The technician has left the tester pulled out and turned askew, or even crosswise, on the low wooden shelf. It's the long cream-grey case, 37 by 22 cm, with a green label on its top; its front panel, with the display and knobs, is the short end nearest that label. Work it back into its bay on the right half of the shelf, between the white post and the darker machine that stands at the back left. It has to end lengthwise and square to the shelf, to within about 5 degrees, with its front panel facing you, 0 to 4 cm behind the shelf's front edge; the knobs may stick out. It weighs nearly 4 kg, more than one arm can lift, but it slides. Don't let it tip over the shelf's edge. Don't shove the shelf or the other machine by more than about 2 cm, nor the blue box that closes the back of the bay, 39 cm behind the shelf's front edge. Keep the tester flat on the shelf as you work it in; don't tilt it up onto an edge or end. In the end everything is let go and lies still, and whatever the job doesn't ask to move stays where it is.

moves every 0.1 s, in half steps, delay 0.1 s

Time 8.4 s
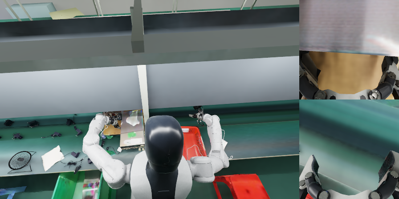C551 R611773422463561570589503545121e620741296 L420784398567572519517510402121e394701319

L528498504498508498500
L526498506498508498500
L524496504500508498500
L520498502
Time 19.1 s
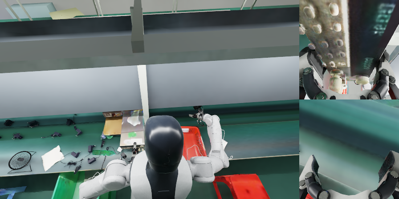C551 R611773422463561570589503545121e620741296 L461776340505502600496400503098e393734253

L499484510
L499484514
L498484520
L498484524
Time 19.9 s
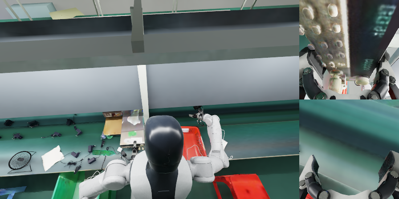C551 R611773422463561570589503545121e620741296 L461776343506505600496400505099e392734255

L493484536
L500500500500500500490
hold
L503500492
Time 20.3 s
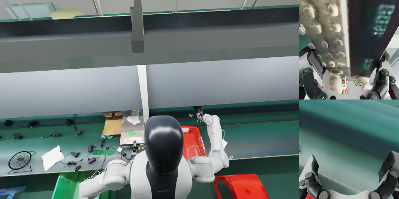C551 R611773422463561570589503545121e620741296 L461776343506505600496400505099e392734255

L503500492
L502498494500500500516
L502498494500500500517
L502500494500500500514
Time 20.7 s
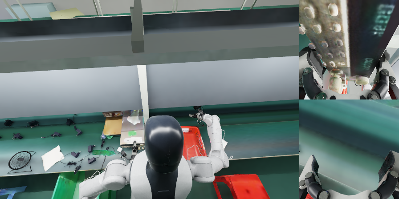C551 R611773422463561570589503545121e620741296 L461777342505505600496400505111e392734255

hold
hold
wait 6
L508498495498502500500
L517496489496504500500
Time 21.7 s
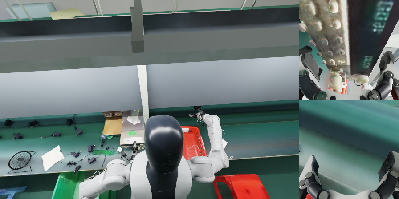C551 R611773422463561570589503545121e620741296 L461776342506505600496400506114e392734254

L521494486496506500500
L521494484496506502500
L511490493
L502484504
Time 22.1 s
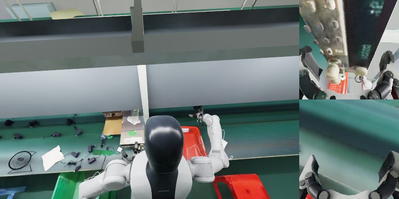C551 R611773422463561570589503545121e620741296 L465775339509508599497400508114e392734254

L497484510
L495482512
L495482512
L495480516
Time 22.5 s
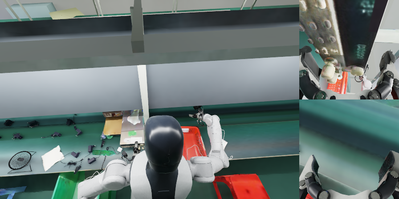C551 R611773422463561570589503545121e620741296 L465774340509510599497401510115e391732254

L494482520
L494482522506498498500
L494482526506498498500
L493482532506498498500
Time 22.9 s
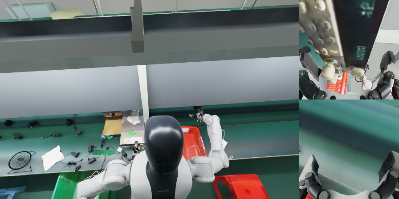C551 R611773422463561570589503545121e620741296 L465774340510511599497401512116e391732255

L491480535508498501500
L491478537508498501500
L489478539508498499500
L500500500500500500500
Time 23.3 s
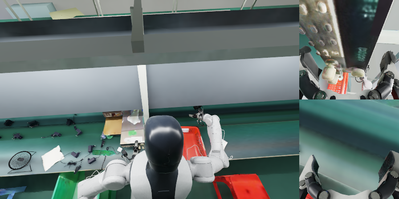C551 R611773422463561570589503545121e620741296 L465774342510512599497401513116e391732255

L500500500500500500500
hold
L499496508
L500498504
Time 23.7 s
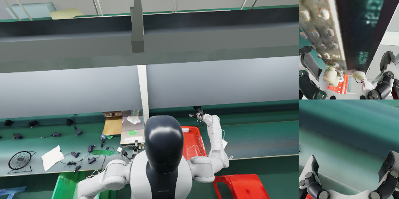C551 R611773422463561570589503545121e620741296 L465775343510513599497401513115e391733256

hold
hold
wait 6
L500490500504500500500
L500484500506498500500
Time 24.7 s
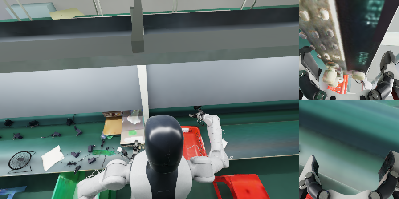C551 R611773422463561570589503545121e620741296 L465775343510512599497401513115e391733256

L498480500508498501500
L500478500508498499500
L500480504506498498500
L499482508
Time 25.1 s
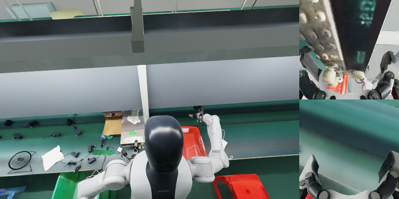C551 R611773422463561570589503545121e620741296 L464774342509510599498401510117e391733256

L497484512
L497482516
L497482518
L496482520
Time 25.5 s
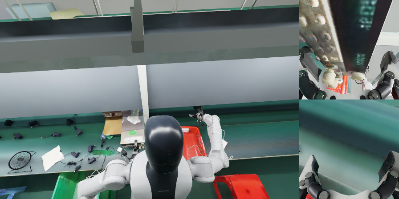C551 R611773422463561570589503545121e620741296 L464774343509510599498401511117e391733256

L496482522
L494482524506498500500
L492482523506498500500
L492480525506500500500
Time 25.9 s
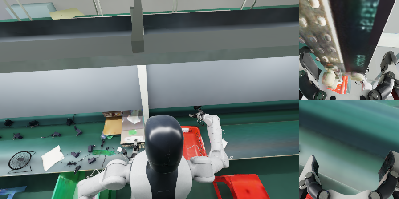C551 R611773422463561570589503545121e620741296 L464774345509511599497401511118e391733257

L492480525506500500500
L492480525508498501500
L494480526508498501507
L494480528506498500500
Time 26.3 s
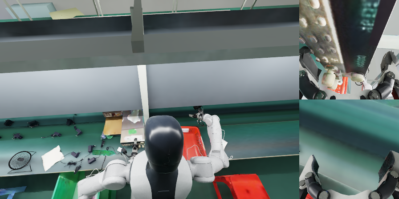C551 R611773422463561570589503545121e620741296 L463774347509511599497401511118e390733258

L492480527506498498500
L492480525508498499500
L494480526508500501500
L494480526506500500500
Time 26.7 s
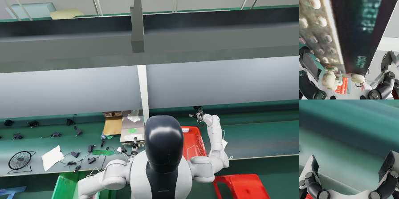C551 R611773422463561570589503545121e620741296 L462774349509511599497401511118e390733258

L494480522506498500500
L492478521508498501500
L492478523508498501500
L494478522508498501500
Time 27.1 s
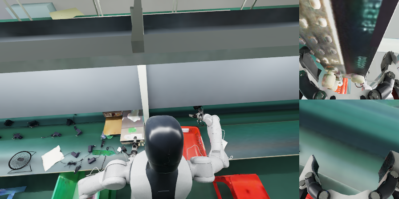C551 R611773422463561570589503545121e620741296 L462774351509511599497401511118e390733259

L497478518506500498500
L497478516506500498500
L497478514508500501500
L497478514508498501500
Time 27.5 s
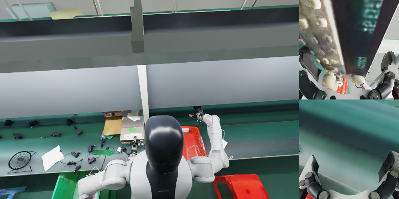C551 R611773422463561570589503545121e620741296 L461774352509511599497401512118e390733260

L497478514508498501500
L497478514508498499500
L497478514506500498500
L497478514506500500500
L497478514508498501500e502502496
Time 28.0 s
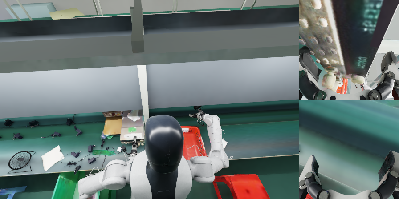C551 R611773422463561570589503545121e620741296 L461774352509511599497401512118e390733259

L497478512508498501500e504504494
L497478512506500500500
L497478512506500500500
L497478512508498499500
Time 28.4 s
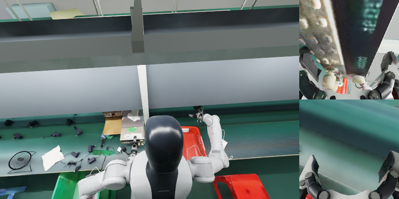C551 R611773422463561570589503545121e620741296 L461774352509511599498401512118e391733259

L497478512508498499500
L497478512506498498500
L497478512506500500500
L497478512506500500500
L497476516506498498500
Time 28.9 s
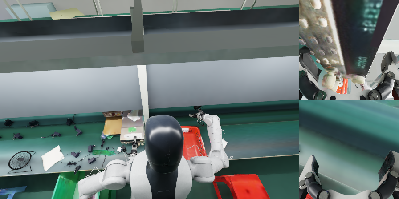C551 R611773422463561570589503545121e620741296 L461774352509511599498401512118e391733259

L494474520508498499500
L494474524508498499500
L496476528508498501500
L496474530508500501500
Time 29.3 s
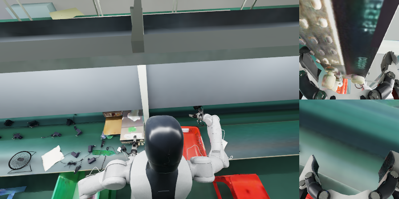C551 R611773422463561570589503545121e620741296 L461774353509512599497401512119e391733259

L496474528508500499500
L494474528508498501500
L494474528508498501500
L496474528508498499500
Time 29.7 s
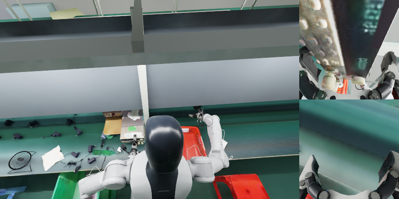C551 R611773422463561570589503545121e620741296 L461775356509512599498401512119e391734260

L496474530508500499500
L496472530510500499500
L496472528510498501500
L494472530508498501500
